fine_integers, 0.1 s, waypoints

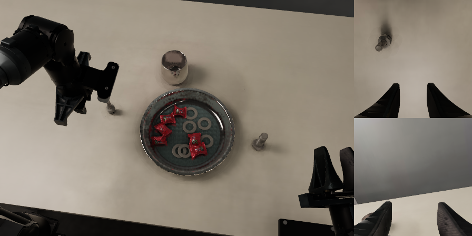R 180 -257 249, 98 20 4, 21 -93 -31, 45. L 278 230 127, 0 2 -100, -100 5 1, 27. Camera -13 -19 741, 42 6 -91, 13 -99 0
18028,-25705,24852,-19479,1073,-19664,4535,27831,22951,12703,-21533,22709,292,2744

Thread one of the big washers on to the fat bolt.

18031,-25721,24897,-19484,1058,-19692,4432,27507,22709,13195,-21671,22719,116,2680
